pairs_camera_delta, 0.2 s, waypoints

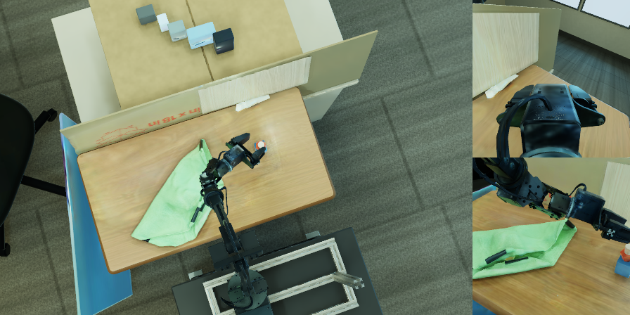R 45 -33 1420, 72 -55 42, 69 63 -36, 47. Camera 1493, 1 -15 -99

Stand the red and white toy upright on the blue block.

position x=-1 y=+0 z=-3 rotation rx=+1.2 ry=-0.3 rz=+0.0 grip=+1
